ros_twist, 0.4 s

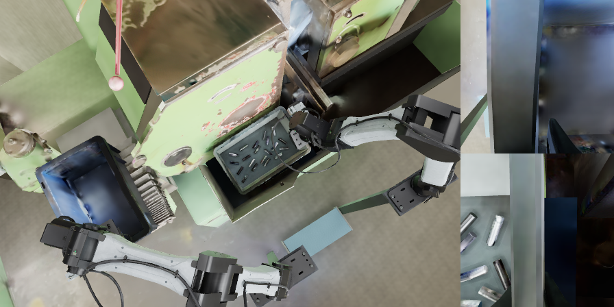R 362 -44 259, 55 10 -83, 5 -99 -9, 12. L 298 567 468, 6 21 -97, 100 1 6, 15. Camera 126 230 1274, 27 -5 -96, -52 -85 -10

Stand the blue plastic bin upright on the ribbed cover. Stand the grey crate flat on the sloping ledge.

right_twist: {linear: {x: -0.001, y: 0.002, z: -0.001}, angular: {x: 0.02, y: 0.00, z: 0.00}}
right_gripper: {position: 0.000}
left_twist: {linear: {x: 0.000, y: 0.000, z: 0.000}, angular: {x: 0.00, y: 0.00, z: 0.00}}
left_gripper: {position: 0.000}
